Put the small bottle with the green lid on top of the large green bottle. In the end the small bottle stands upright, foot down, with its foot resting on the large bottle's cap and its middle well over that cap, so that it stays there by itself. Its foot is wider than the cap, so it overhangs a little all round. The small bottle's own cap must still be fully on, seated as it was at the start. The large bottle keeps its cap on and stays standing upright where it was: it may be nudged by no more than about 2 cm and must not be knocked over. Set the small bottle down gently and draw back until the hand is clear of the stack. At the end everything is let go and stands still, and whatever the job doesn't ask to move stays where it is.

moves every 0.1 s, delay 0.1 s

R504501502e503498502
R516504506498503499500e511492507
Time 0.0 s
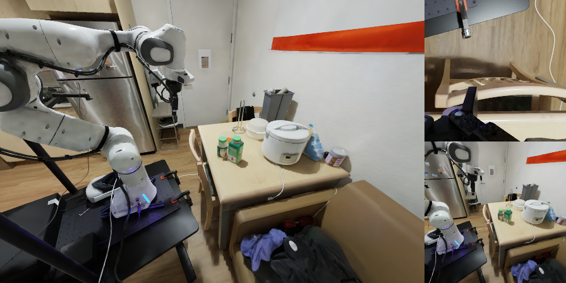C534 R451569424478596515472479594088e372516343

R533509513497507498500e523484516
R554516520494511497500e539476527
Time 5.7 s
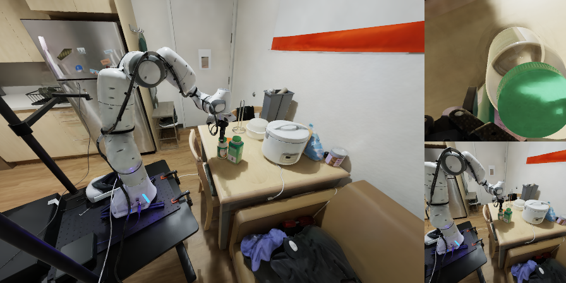C534 R521637456500600500514500599088e439514391

hold
R500500501500500500460
R500500501500500500460
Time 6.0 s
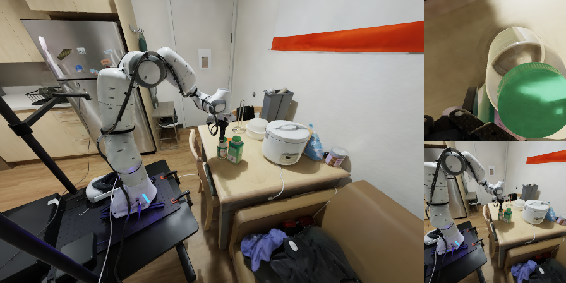C534 R521637456500600500514500599086e439514391

R500500501500500500460
R501500500500500500460
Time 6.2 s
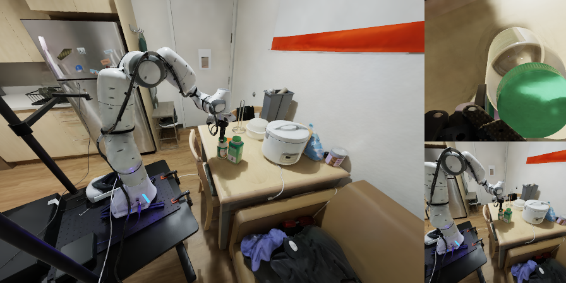C534 R521637456500600500514500599063e439514391

R501500500500500500460
R501501500500500500460
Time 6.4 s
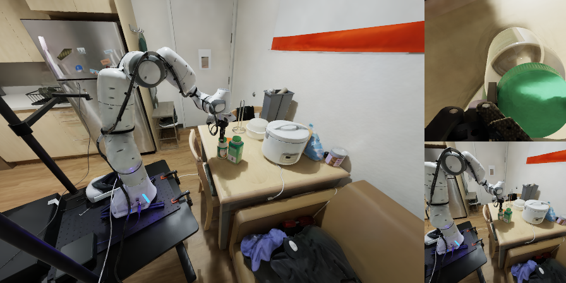C534 R521637456500600500514500599058e439514391

R501501500500500500460
R501501500500500500460
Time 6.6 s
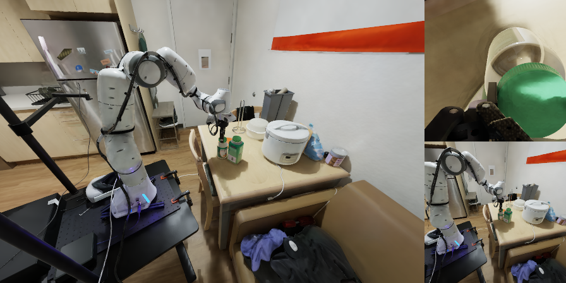C534 R521637456500600500514500599058e439514391

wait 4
R500488501
R499475501
R497453502
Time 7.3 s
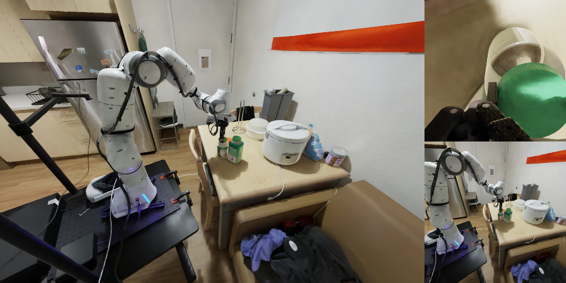C534 R521637456500600500514500599058e439514391

R494434502
R492420503
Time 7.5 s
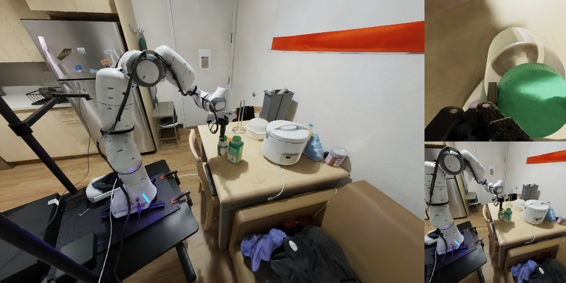C534 R521630457500600500514500599058e436512390

R490414503
R488414503
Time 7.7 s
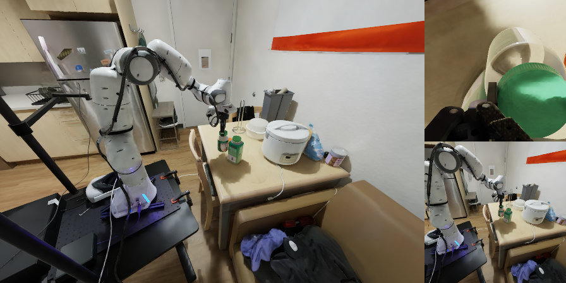C534 R521621457501600500514500599058e433511388

R488416504
R490419504
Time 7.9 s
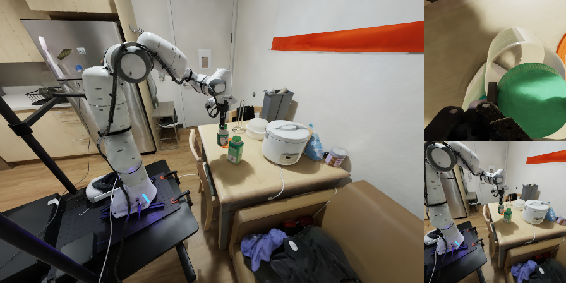C534 R520608457501600500514499599058e429509385

R492420504
R508431496
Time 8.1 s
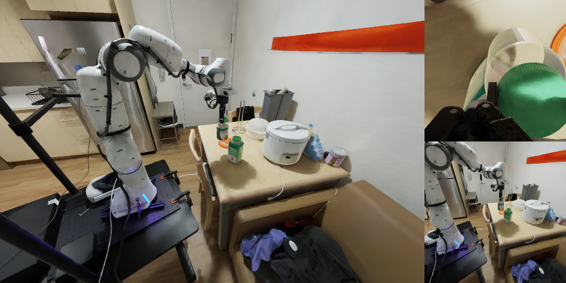C534 R519596457501600500514500599058e426507383

R524440488
R536464482
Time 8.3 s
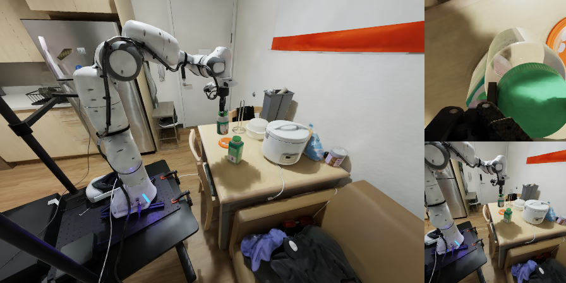C534 R520585456502600500514499599058e425507382

R543484479
R543499482499498503490
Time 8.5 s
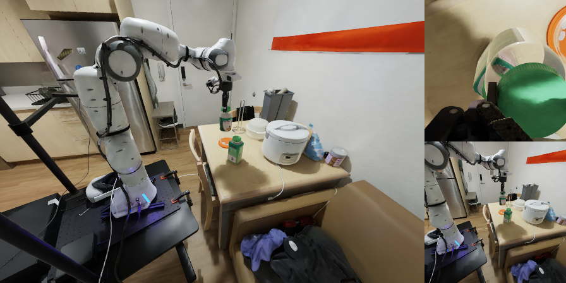C534 R525579453503600501516499599058e426507381

R534505489499497503490
R528505494499497503490
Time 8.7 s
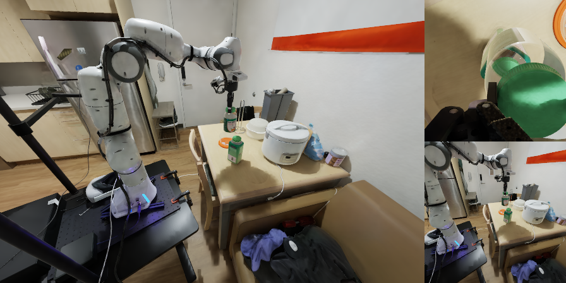C534 R533580448502600500517500599058e430508383

R522502497500497503490
R519499497500497502490
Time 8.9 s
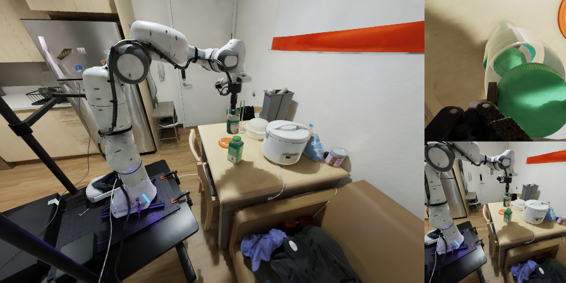C534 R536581447502600500517500599058e432509383

R516498497500497502490
R513497497501497502490
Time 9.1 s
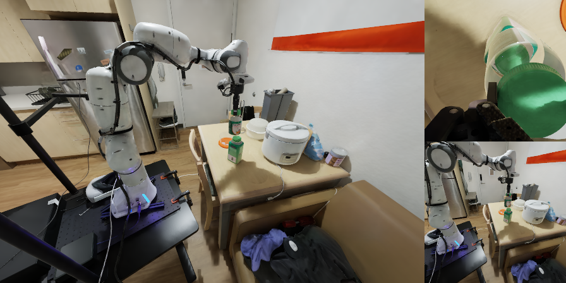C534 R538582446502600499517500599058e434510384

R511497498501497502490
R510497499501497502490
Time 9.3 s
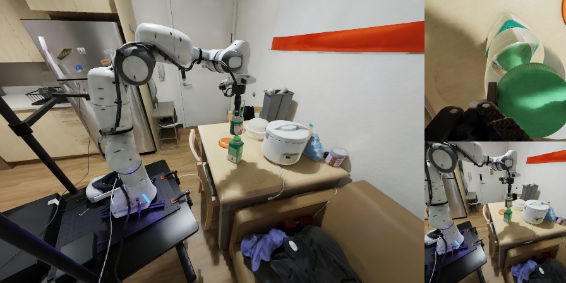C534 R540582445502600499517500599058e435511384

R509498500501497502490
R509498500501497503490
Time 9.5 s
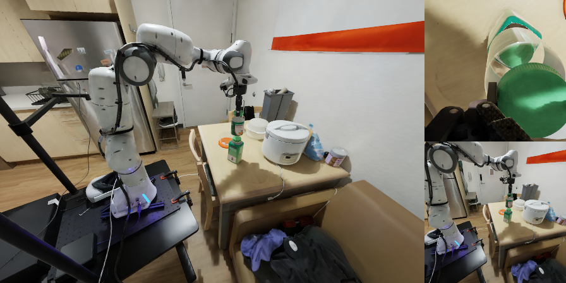C534 R542582444502600499517500599058e436511385

R508498501501497503490
R505497502501497503490
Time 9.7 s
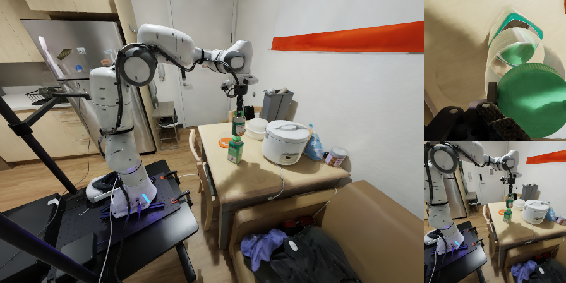C534 R543582443502600499517500599058e437511385

R503497504501497502490
R501496505501497502490
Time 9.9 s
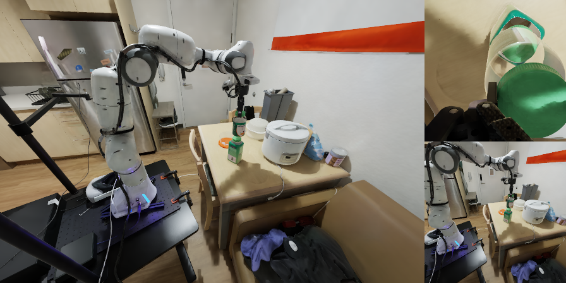C534 R544582443502600499517501599058e438512385

R500496505501497502490
R500496505501497502490
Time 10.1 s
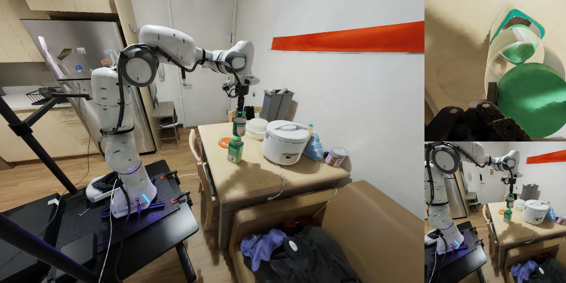C534 R544582443502600499516501599058e438512385

R500497505501497502490
R500499503
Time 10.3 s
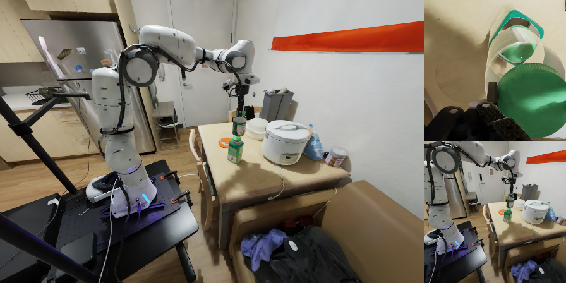C534 R544581444501600500515500599058e438512385

R500500502
hold
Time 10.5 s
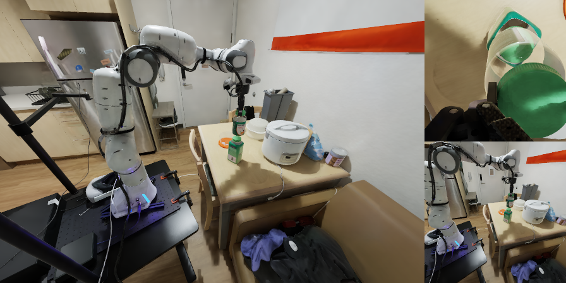C534 R544581444500600500514500599058e439512386

hold
hold
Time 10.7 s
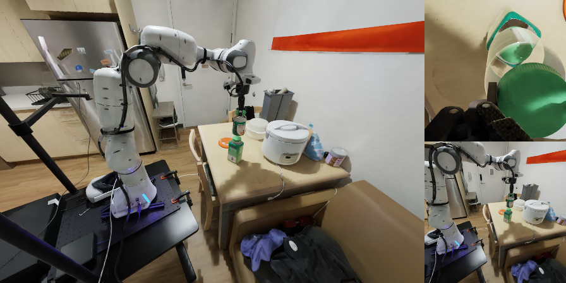C534 R544581444500600500513500599058e439512386

hold
hold
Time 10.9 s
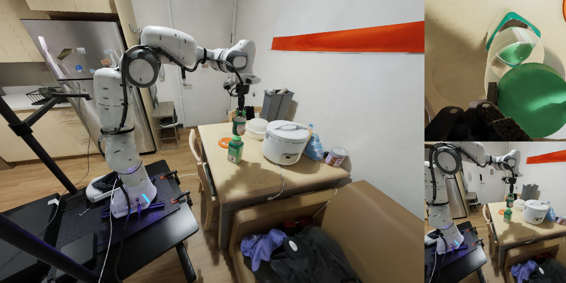C534 R544582444500600500513500599058e439512386

hold
R498505500
R496510502
R495513502
R495515503
R496514502
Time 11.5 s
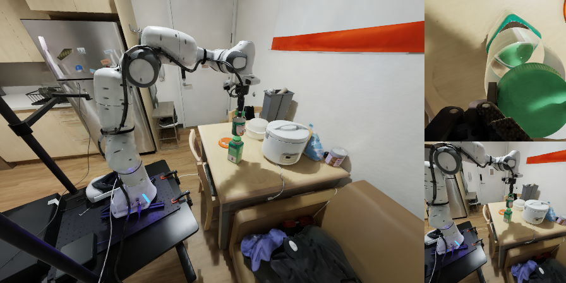C534 R543583444499600499513501599058e439513386

R499513502
R500513501
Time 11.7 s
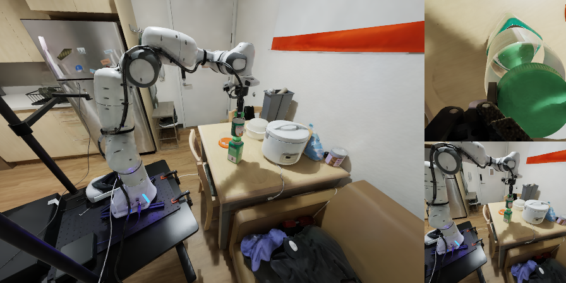C534 R543584445498600499513501599058e439513386

R501514501
R501513501
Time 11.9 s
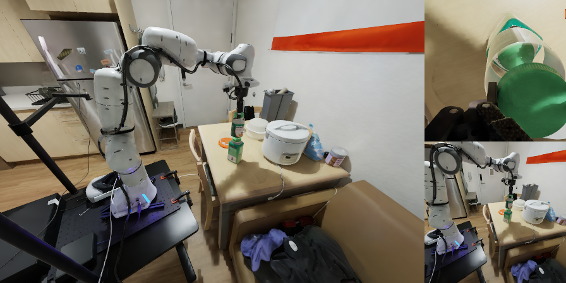C534 R543586445498600499513501599058e439513386

R501511501
R500508501
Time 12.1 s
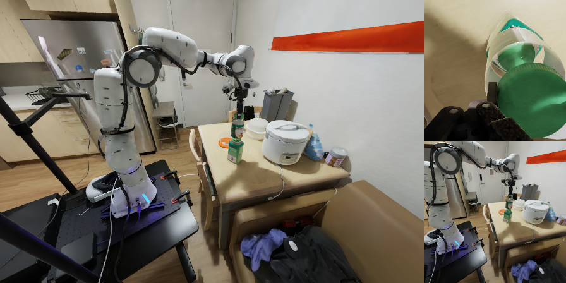C534 R543587445498600499513501599058e439513386

R500506501
R501504501
